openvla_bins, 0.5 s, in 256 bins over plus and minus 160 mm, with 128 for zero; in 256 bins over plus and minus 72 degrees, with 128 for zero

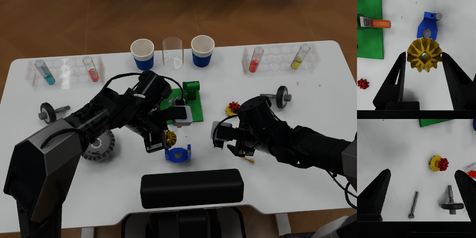R 149 28 777, -30 -11 95, 16 -98 -6, 85. L -33 47 748, 38 33 86, 16 90 -41, 45. Camera 819, -1 -47 -88

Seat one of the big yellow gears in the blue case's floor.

172 127 113 109 98 194 234 144 149 172 124 129 138 0
